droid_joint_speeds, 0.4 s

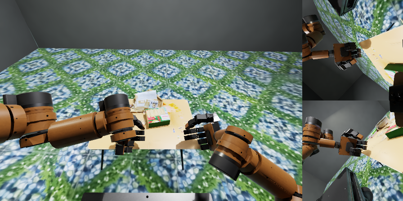R joints 118 -103 53 94 -22 -105 -43, 559 -194 96, 18 97 -13, 4 12 99, 25, tips -97 -80 143, -86 -102 147, -63 -118 143, -37 -90 43, -19 -109 35. L joints -146 -98 -37 68 -7 -107 17, 555 29 94, 36 -91 -19, -8 17 -98, 25, tips -97 80 143, -86 102 145, -63 119 142, -37 90 43, -18 109 35. Torso joints 128. Base. Camera 94 -3 701, 76 -1 -65, 0 -100 2

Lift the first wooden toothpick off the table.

[0.00, 0.00, 0.00, 0.00, 0.00, 0.00, 0.00, 0.84, 0.000, 0.000, 0.000, 0.000, 0.000, 0.000, 0.000, 0.000, 0.000, 0.000, 0.000, 0.000, 0.000, 0.000, 0.000, 0.26, 0.15, -0.29, 0.46, -0.31, -0.18, -0.49, 0.84, 0.000, 0.000, 0.000, 0.002, -0.002, -0.001, 0.000, 0.000, 0.000, 0.000, 0.000, 0.000, 0.000, 0.000, 0.000, 0.000, 0.000, 0.000, 0.000]
